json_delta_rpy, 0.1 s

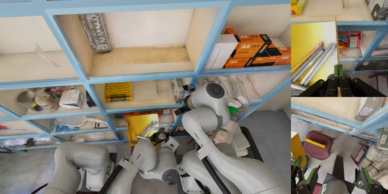R 265 -223 198, 23 11 -97, 40 -91 -1, 87. L 184 -83 66, 78 7 -62, 11 -99 3, 3. Camera -128 -15 984, 53 3 -85, 3 -100 -1

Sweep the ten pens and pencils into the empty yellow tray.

{"right": {"position": {"x": 1.3, "y": -11.1, "z": 4.4}, "rotation": {"roll": 0.1, "pitch": -0.4, "yaw": -1.3}, "grip": 1.00}, "left": {"position": {"x": 7.4, "y": -1.7, "z": 8.9}, "rotation": {"roll": 0.0, "pitch": -0.1, "yaw": 0.2}, "grip": 0.00}}
